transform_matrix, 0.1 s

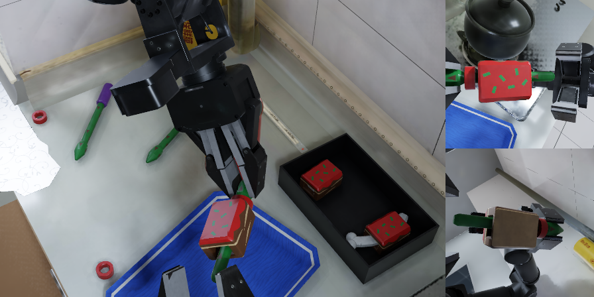R 233 -141 286, 24 70 68, -53 68 -51, 56. L 336 -58 274, 2 -61 -79, -62 62 -49, 17. Camera 90 -409 829, 35 55 -76, 85 -53 0
right matrix: 0.813 -0.533 0.236 0.233 0.241 0.675 0.697 -0.141 -0.531 -0.510 0.677 0.286; gripper: 0.056
left matrix: -0.786 -0.618 0.017 0.336 -0.499 0.618 -0.607 -0.058 0.364 -0.485 -0.795 0.274; gripper: 0.017

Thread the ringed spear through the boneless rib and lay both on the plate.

right matrix: 0.813 -0.533 0.234 0.233 0.242 0.674 0.698 -0.141 -0.530 -0.510 0.677 0.286; gripper: 0.057
left matrix: -0.639 -0.767 0.055 0.338 -0.649 0.499 -0.575 -0.038 0.413 -0.403 -0.817 0.236; gripper: 0.000
